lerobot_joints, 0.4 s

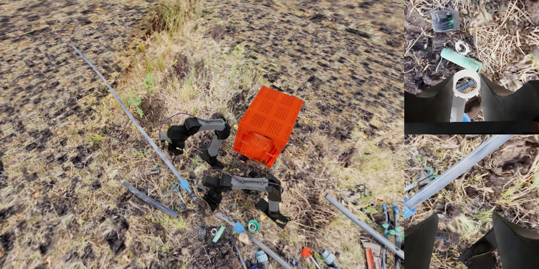R joints -22 75 99 -80 10 14, 230 -389 304, 44 -38 -81, -64 -77 1, 68. L joints -56 105 89 -54 -25 21, 282 -4 136, 52 -2 -86, -82 -29 -49, 31. Camera 557 176 1324, -42 -42 -81, -71 70 0
{"right_j1.pos": -22.5, "right_j2.pos": 75.2, "right_j3.pos": 98.7, "right_j4.pos": -79.7, "right_j5.pos": 10.3, "right_j6.pos": 13.6, "right_grip.pos": 78, "left_j1.pos": -56.4, "left_j2.pos": 105.2, "left_j3.pos": 89.0, "left_j4.pos": -54.2, "left_j5.pos": -24.9, "left_j6.pos": 21.2, "left_grip.pos": 35}

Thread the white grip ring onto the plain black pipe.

{"right_j1.pos": -22.5, "right_j2.pos": 75.2, "right_j3.pos": 98.7, "right_j4.pos": -79.7, "right_j5.pos": 10.3, "right_j6.pos": 13.6, "right_grip.pos": 79, "left_j1.pos": -55.5, "left_j2.pos": 99.8, "left_j3.pos": 86.1, "left_j4.pos": -51.7, "left_j5.pos": -26.6, "left_j6.pos": 21.7, "left_grip.pos": 0}
